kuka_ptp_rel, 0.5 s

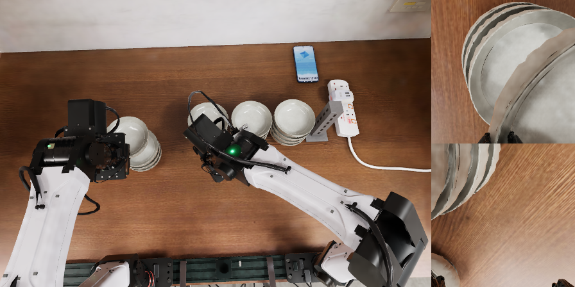R joints 48 99 76 -46 5 103, 281 39 134, 31 22 -92, -77 -51 -38, 51. L joints 1 75 63 -61 2 -89, 277 252 173, 30 -2 -95, 95 0 30, 10. Camera 66 24 793, 36 0 -93, -4 -100 -1

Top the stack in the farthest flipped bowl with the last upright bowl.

R: PTP_REL {A1 0.01, A2 0.10, A3 0.19, A4 -0.02, A5 -0.05, A6 -0.01}
R: GRIP(51.7)
L: PTP_REL {A1 -0.14, A2 0.15, A3 0.28, A4 -0.28, A5 -0.22, A6 -0.19}
L: GRIP(0.0)
